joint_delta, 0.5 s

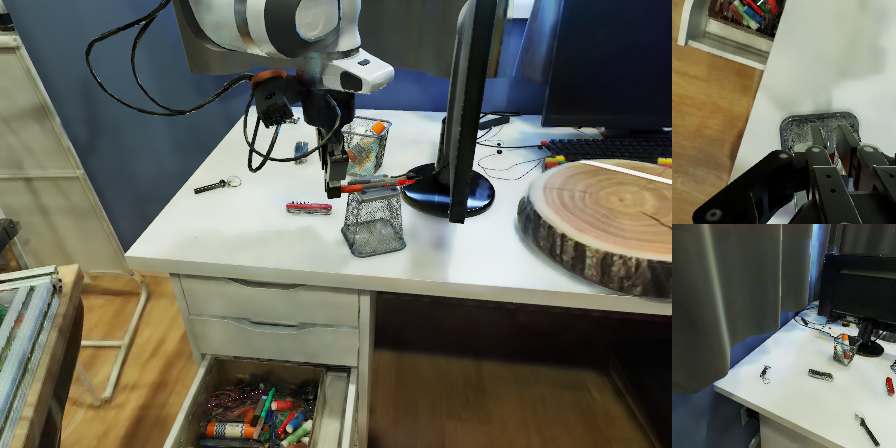R joints 20 26 9 -125 -9 152 41, 487 278 122, 2 0 -100, 7 100 0, 17. Camera 332 -324 478, 21 80 -56, 96 -27 -2

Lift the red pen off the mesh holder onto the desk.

R488508507518510480477501
